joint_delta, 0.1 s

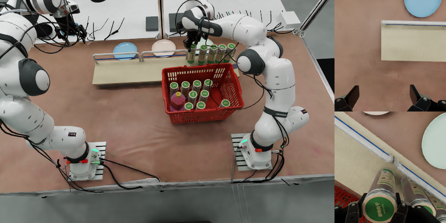R joints 20 42 12 -64 -8 98 -4, 631 -196 218, -13 -5 -99, 56 -83 -3, 53. L joints -2 3 0 -96 0 93 -4, 549 496 398, -9 0 -100, 1 -100 0, 89. Camera -293 11 1165, 44 -1 -90, -6 -100 -2

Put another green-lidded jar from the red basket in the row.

R490493501475492528471459 L500500500500500500500501
